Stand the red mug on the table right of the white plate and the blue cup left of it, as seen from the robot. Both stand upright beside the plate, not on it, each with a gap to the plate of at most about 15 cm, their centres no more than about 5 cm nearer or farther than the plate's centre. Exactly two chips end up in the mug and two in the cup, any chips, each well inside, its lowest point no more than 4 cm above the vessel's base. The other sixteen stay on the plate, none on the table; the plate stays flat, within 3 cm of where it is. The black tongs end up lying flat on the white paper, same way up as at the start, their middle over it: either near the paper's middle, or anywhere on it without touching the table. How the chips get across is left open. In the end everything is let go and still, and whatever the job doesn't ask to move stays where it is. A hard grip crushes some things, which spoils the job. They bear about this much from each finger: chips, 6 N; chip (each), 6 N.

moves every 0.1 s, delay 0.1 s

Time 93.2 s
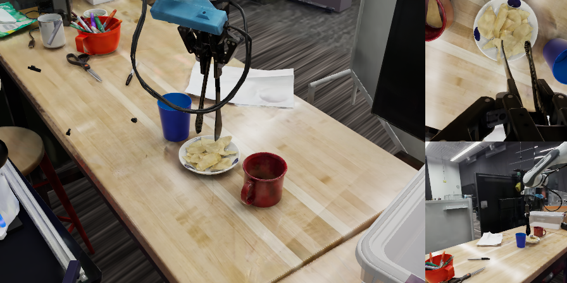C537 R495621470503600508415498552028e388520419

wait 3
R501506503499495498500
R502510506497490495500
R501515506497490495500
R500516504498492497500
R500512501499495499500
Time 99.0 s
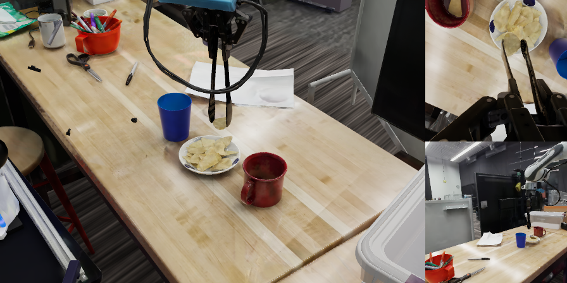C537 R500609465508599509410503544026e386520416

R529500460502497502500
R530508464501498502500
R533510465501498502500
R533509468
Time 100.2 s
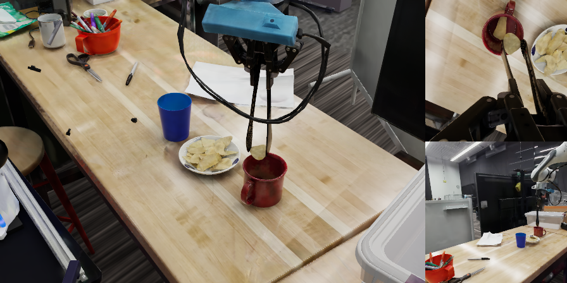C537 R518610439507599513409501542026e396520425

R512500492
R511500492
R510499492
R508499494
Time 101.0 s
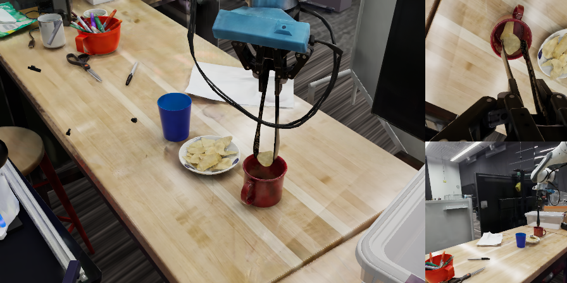C537 R521611436506599512409500542026e400521430

R504498499
R503498499
R503498499
hold
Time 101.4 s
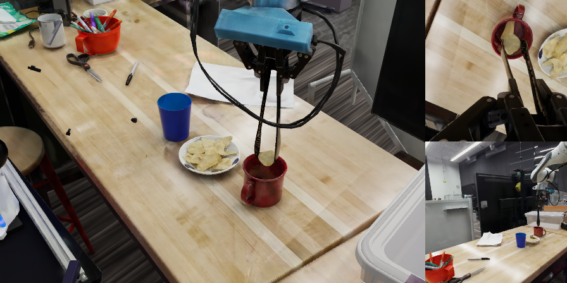C537 R522611435506599513409500541026e400521431

hold
hold
hold
hold
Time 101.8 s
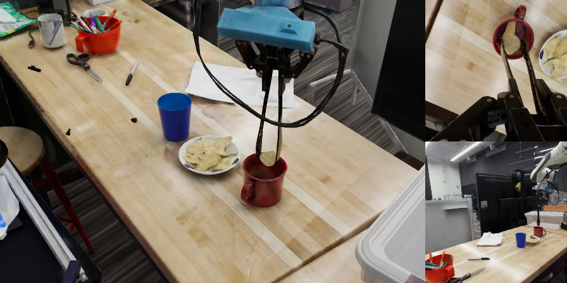C537 R522610435506599512409500541026e401521432

hold
hold
R499500502
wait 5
R499505500
R499509501
R499517501
R500523500
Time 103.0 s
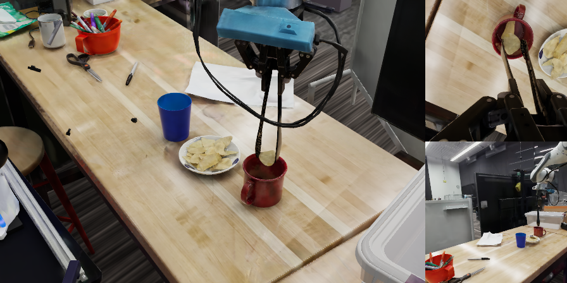C537 R522611435505599513409499541026e401521432

R501531499
R504534497
R506533496
R506530495499500497500
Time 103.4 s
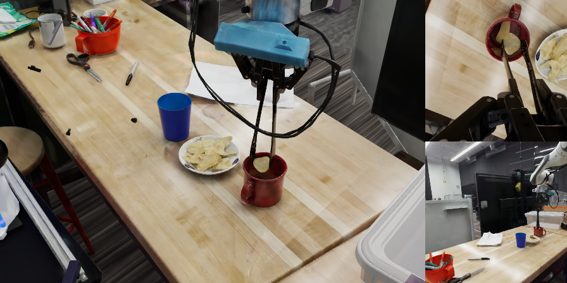C537 R520617437503599514409497541026e402522434

R507526494499500497500
R506522493499500497500
R506519493498500497500
R506517493498500497500
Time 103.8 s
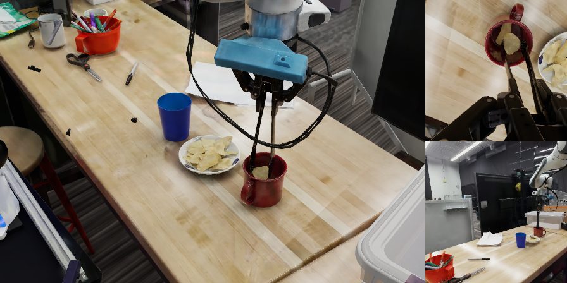C537 R521623437504599514409497541026e404522437

R506516494
R506517495
R506516495
R505514494
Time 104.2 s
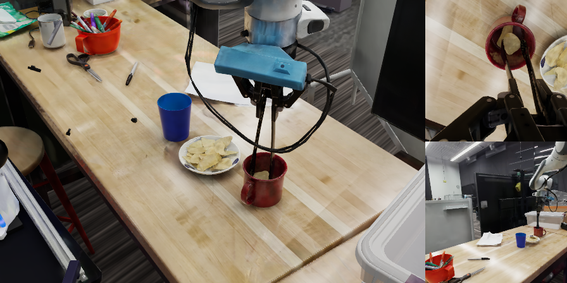C537 R521626437504599514409498541026e405523438

R505511494
R505508495
R505507495
R506507496
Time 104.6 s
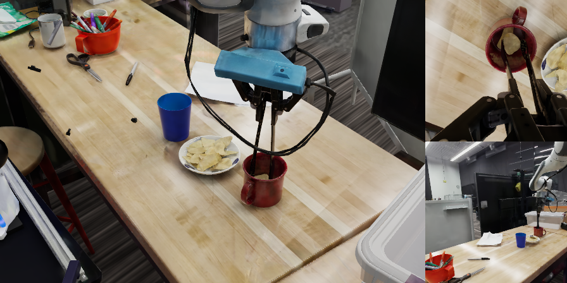C537 R521628436504599513409498541026e406523439

R504506496
R502505497
R501502499
hold
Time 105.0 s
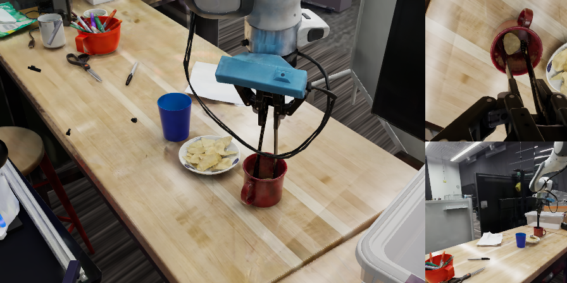C537 R522629435506599513409500541026e406523439

hold
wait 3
R500499500501500500504
hold
hold
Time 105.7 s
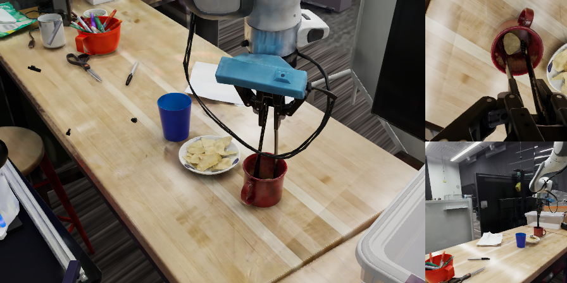C537 R522629435506599513409500541028e406523439

hold
hold
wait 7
R497476496503499499500
R495452491507499498500
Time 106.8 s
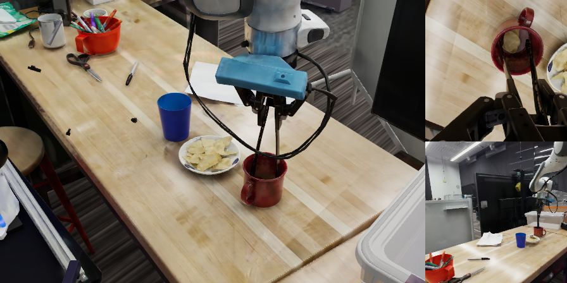C537 R522629435507599513409501541030e406523438

R489432488511498496500
R482419486513498496500
R469437499515498496500
R459459514515499496500
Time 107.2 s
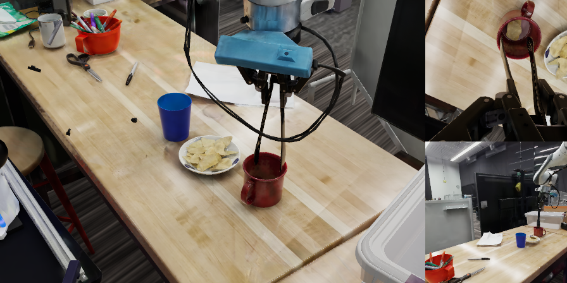C537 R522613432511597522408502539030e399521428

R457481524512500498500
R454501534510499499500
R456511538509500498500
R459517538508501497500
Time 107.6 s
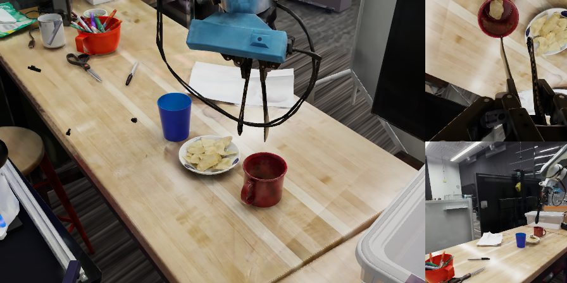C537 R512604437514593535407500536030e386521413

R461524536507501497500
R463528533506501497500
R466530530505502498500
R473524522503502499500
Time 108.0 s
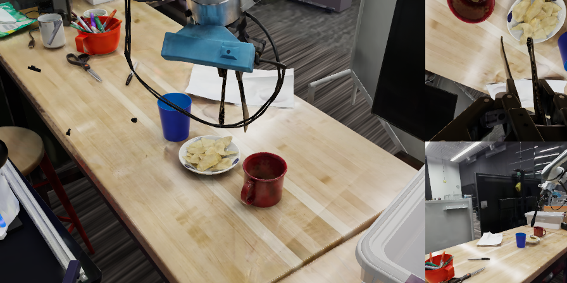C537 R503610447516589542406500535030e378522406

R479524518502502499500
R484523514
R487523512
R489522512
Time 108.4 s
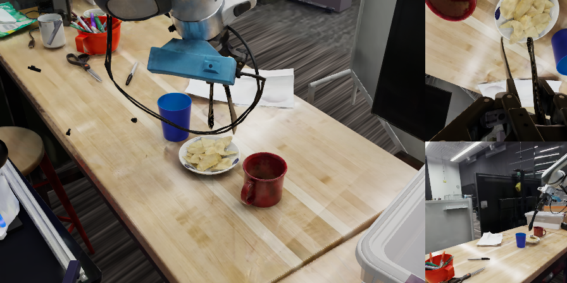C537 R498616452517588545406500535030e375523403

R491519512
R492516511
R493514511
R494513511
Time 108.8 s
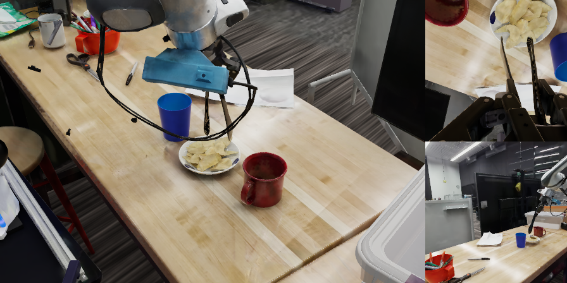C537 R496621454517588544406501535030e375523403

R495513512
R495513512
R496511511
R497509509
